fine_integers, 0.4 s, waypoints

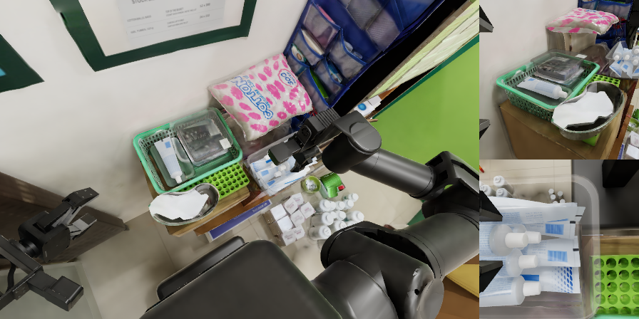R 256 -390 122, -7 1 -100, 100 -2 -7, 44. L 374 142 217, 39 -77 -51, -22 46 -86, 88. Camera 171 -8 750, 25 -34 -91, -51 -84 18
25587,-39034,12208,-21971,-21593,643,4390,37415,14232,21697,-5763,24738,-14109,8805

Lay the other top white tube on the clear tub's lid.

25467,-39035,11322,-21966,-21595,736,0,37405,14218,21687,-5779,24734,-14084,8805
